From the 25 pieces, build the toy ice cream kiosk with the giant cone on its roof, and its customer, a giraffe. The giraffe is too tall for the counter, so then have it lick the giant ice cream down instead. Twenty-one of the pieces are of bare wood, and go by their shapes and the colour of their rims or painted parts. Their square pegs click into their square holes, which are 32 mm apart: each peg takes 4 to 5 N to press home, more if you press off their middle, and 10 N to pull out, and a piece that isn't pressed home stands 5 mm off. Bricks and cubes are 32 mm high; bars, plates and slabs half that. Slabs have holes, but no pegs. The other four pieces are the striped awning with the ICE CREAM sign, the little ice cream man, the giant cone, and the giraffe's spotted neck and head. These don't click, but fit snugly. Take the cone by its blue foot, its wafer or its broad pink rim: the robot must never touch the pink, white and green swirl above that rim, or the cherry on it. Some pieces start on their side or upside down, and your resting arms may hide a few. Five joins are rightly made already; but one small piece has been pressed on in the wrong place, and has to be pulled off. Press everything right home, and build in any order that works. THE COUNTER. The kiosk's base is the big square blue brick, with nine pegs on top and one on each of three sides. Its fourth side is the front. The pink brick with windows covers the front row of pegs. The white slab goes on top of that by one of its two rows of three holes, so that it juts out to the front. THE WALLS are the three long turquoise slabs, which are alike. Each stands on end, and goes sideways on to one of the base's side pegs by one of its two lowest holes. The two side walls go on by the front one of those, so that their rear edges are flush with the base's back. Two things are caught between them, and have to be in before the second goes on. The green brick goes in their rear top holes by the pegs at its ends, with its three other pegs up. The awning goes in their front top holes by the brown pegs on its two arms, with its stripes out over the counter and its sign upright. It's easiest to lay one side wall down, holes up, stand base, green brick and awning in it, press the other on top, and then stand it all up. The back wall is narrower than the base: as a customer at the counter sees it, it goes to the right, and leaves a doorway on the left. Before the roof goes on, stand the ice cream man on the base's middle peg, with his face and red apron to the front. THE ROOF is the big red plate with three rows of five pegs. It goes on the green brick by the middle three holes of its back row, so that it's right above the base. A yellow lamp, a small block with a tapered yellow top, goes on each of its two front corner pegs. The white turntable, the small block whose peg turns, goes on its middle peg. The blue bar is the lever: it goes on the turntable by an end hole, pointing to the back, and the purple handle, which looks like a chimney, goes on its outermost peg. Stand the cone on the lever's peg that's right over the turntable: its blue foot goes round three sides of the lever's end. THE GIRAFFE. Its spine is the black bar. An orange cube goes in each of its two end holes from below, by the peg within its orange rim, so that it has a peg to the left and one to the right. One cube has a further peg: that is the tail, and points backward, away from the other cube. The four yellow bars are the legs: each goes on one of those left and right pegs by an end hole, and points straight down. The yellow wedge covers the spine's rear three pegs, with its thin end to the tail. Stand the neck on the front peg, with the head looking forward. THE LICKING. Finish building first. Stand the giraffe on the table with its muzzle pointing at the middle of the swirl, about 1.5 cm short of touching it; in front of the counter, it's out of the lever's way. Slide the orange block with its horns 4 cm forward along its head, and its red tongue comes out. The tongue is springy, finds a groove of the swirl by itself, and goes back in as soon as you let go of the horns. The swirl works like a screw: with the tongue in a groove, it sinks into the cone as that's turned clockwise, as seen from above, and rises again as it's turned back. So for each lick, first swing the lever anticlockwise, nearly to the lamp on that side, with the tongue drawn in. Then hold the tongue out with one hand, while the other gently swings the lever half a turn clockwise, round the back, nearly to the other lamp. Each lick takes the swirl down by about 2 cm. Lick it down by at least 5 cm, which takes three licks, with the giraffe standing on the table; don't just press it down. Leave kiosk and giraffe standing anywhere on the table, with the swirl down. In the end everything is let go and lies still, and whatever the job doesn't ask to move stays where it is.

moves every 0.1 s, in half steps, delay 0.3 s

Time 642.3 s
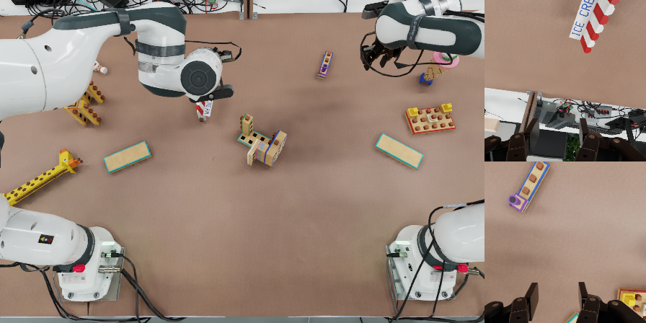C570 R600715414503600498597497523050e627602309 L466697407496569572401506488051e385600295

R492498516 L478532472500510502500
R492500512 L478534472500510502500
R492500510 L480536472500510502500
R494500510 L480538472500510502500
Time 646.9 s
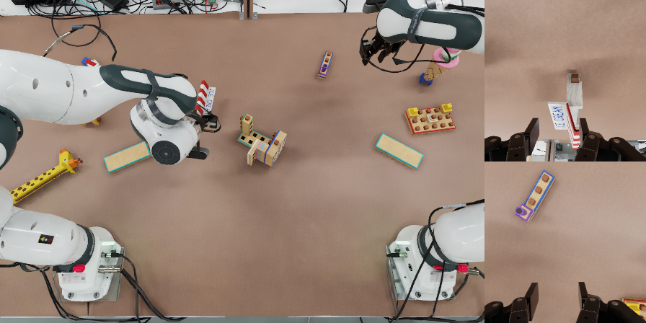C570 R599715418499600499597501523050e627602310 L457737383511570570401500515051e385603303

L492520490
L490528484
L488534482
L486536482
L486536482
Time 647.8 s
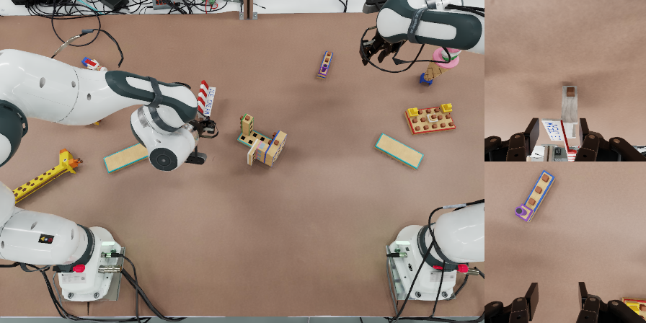C570 R599715418499600499597501523050e627602310 L455744380511570570401501515051e386604306

L494524506
L494524510
L496520512
L498520514
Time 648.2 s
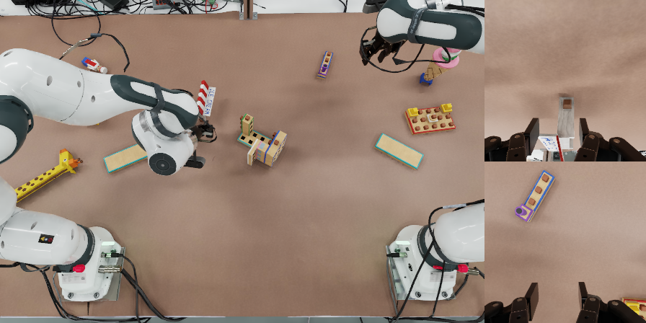C570 R599715418499600499597501523050e627602310 L453748379511570570401501515051e386606309

L500518518
L500518518
L500518518
L500516516
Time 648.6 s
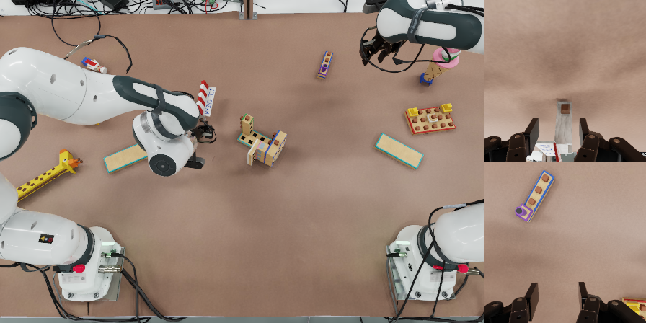C570 R599715418499600499597501523050e627602310 L453750380511570570401500515051e386607311

L500514514
L500510510
L500508508
L498506508
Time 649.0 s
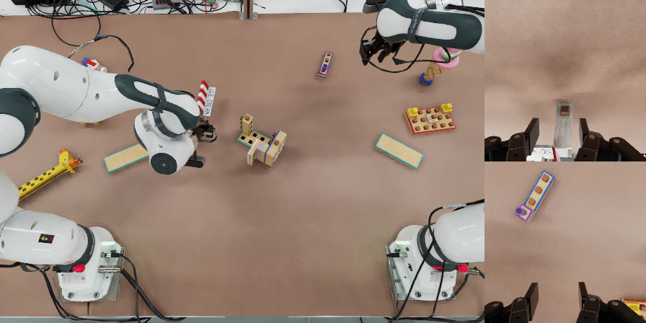C570 R599715418499600499597501523050e627602310 L453751382511570570401501515051e386608313

L498506508
L498506508
L498506508
L498506508
L498506508
L498506506
L500506502
L504504498
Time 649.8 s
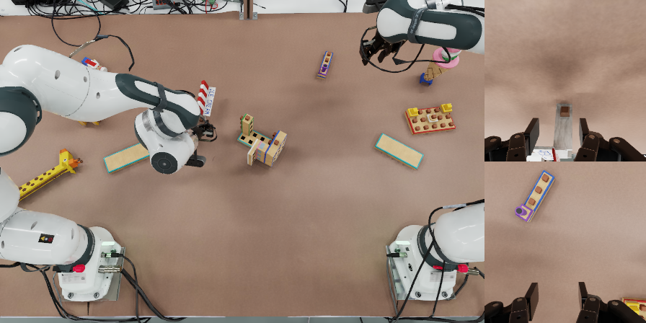C570 R599715418499600499597501523050e627602310 L453752382511570570401501514051e386609314

L506502496
L506500498
L506498498
L504498498
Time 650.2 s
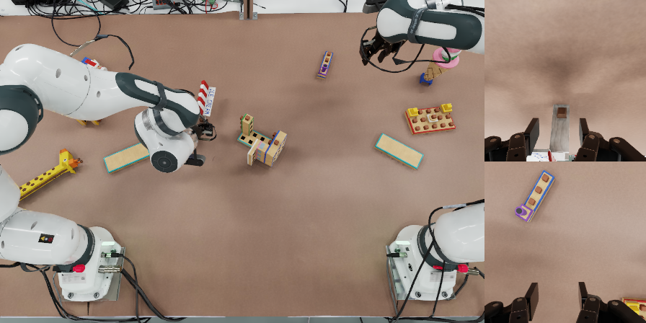C570 R599715418499600499597501523050e627602310 L452753383510571570401501514051e387609314

L504498496
L504498496
L504498496
L504498496
L504498496
L504498496
L504498496
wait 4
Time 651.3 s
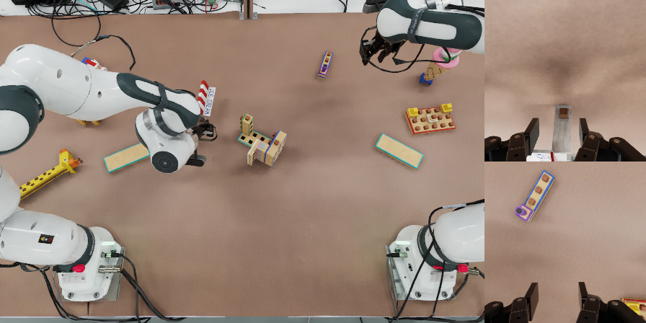C570 R599715418499600499597501523050e627602310 L453753383511570570401501515051e387609314

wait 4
L498506508
L496514518
L498522524
L504530526
L508534522
L510536520
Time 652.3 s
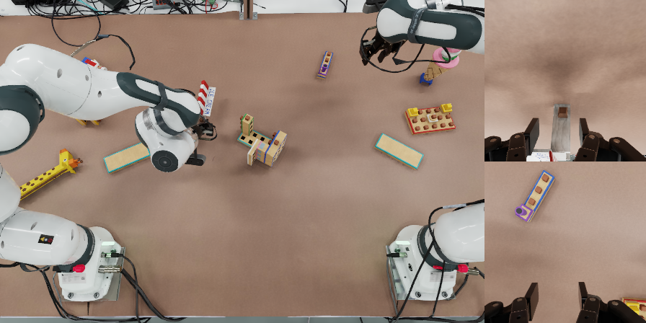C570 R599715418499600499597501523050e627602310 L452753384510570571401500514051e387610315

L510534518
L508530518
L508526516
L508524516
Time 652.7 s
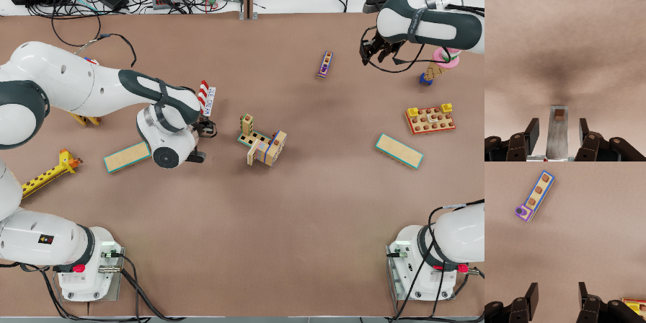C570 R599715418499600499597501523050e627602310 L452756387510571570401500514051e387612318

L508520512
L506516510
L506512506
L504510506
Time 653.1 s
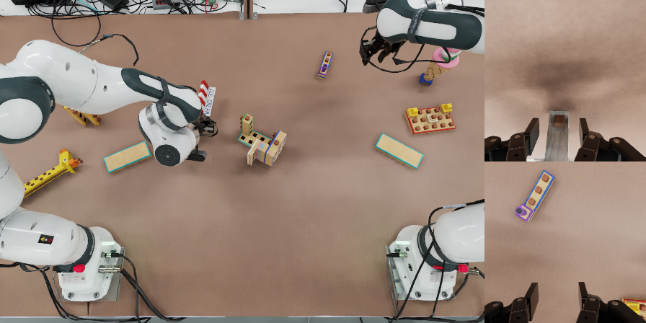C570 R599715418499600499597501523050e627602310 L453758389510571570401500514051e387614321

L504510504
L504510504
L504510504
L502510504
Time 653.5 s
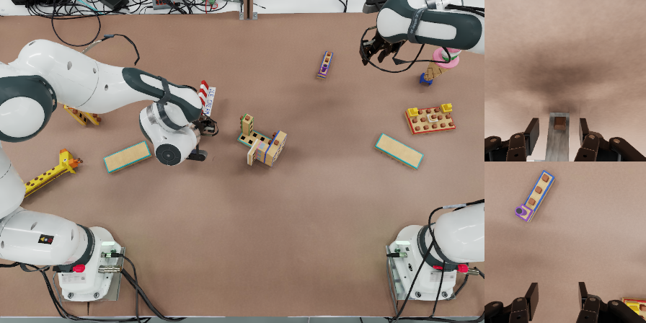C570 R599715418499600499597501523050e627602310 L453759389511571569401501514051e387615321

L502510504
L502508504
L502506504
L502506504502498500490
L502504504502500500490
L502506504502500500491
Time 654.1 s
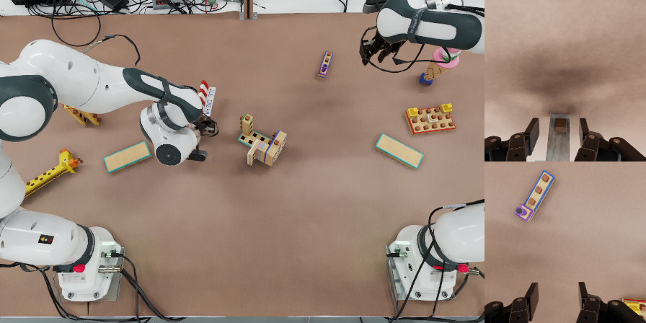C570 R599715418499600499597501523050e627602310 L453759389511571569401500515051e387615322

L502506504
L500506504
L500506504
L500506504
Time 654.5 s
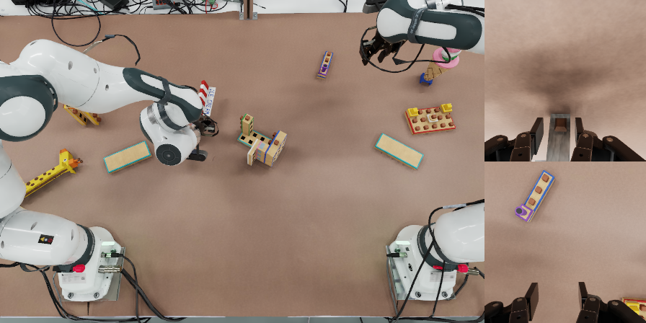C570 R599715418499600499597501523050e627602310 L453759390511571569401500515041e387615322

L502506502
L502504502
L502504502
L502502502502498500460
L502502502502498500460
L502502502502498500461
L502502500502498500475
L502502500500498500475
L500502500500498500475
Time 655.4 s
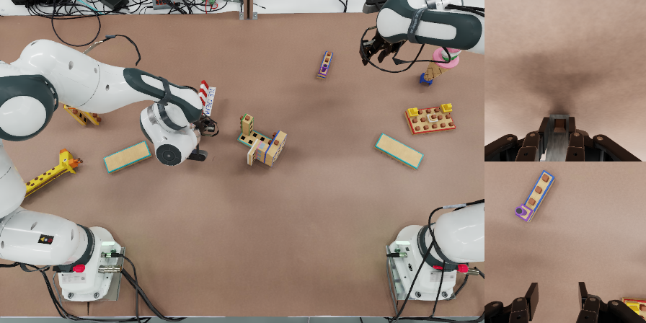C570 R599715418499600499597501523050e627602310 L453759390511571570401500515025e388615322

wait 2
L502488500
L502474500
L506462496500494494490
L510450492498490490490
L514446486496480478490
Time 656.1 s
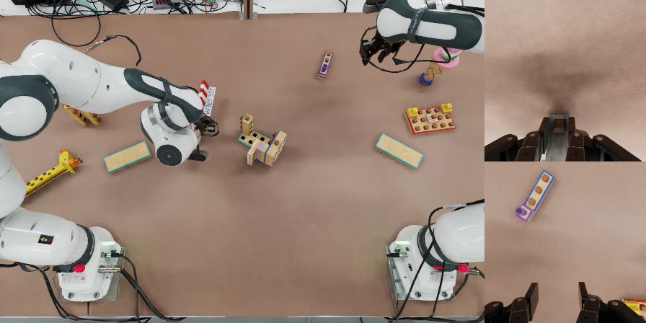C570 R599715418499600499597501523050e627602310 L454759390511571570401500515025e388615322

L514444484495472468490
L514446482495466462490
L512450480493462460490
L508452478491460458490
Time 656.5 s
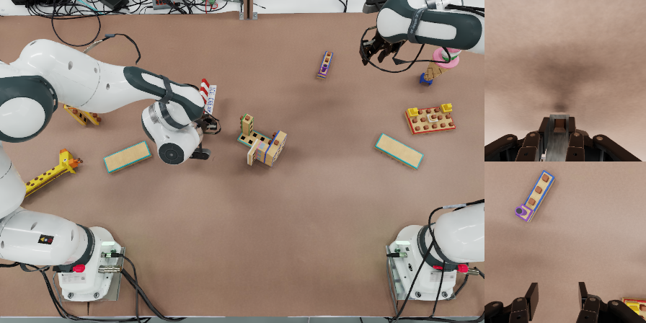C570 R599715418499600499597501523050e627602310 L457756390511571570401507509025e388614321

L508454478491460458490
L506454478491460458490
L506454478491460458490
L506454478491460458490
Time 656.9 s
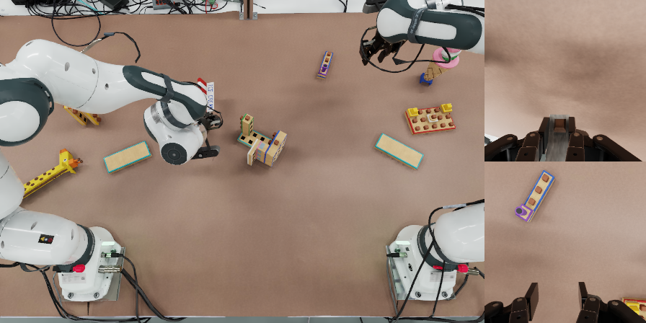C570 R599715418499600499597501523050e627602310 L461752388513571570404527491025e388613319

L506454478491460458490
L506456478491460458490
L506456478491460458490
L506456476489460458490
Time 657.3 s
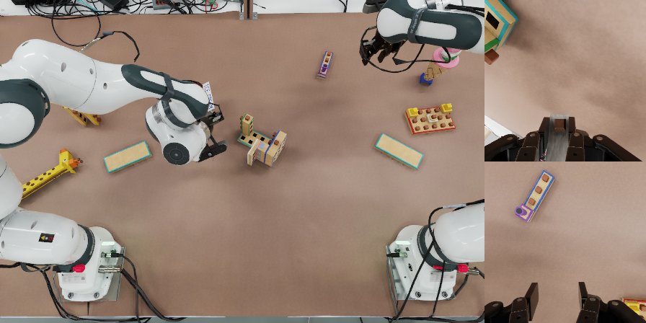C570 R599715418499600499597501523050e627602310 L465749386515571569415545472025e387612318

L506454478489460458490
L506454478489462458490
L506454480489462460490
L504454480489460460490
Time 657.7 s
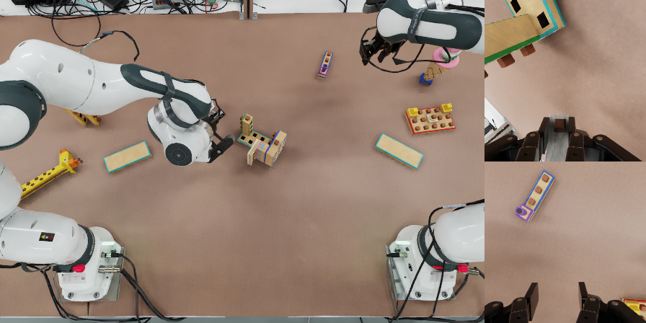C570 R599715418499600499597501523050e627602310 L469747384517571568433559455025e387611317

L506454480489460460490
L508454480489460458490
L508454480489462458490
L508456480489462458490
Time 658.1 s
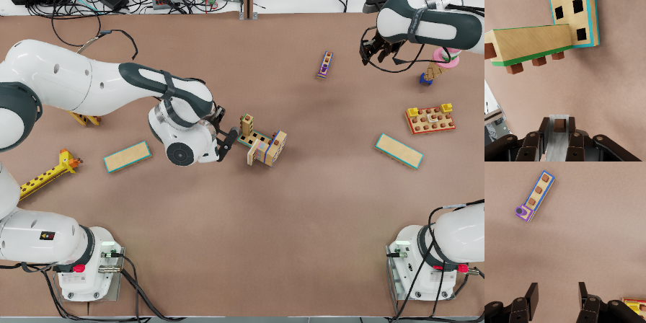C570 R599715418499600499597501523050e627602310 L472743382519571568455568441025e386610316

L508456482489462458490
L508456482487460460490
L508456482487460460490
L510454482487462460490
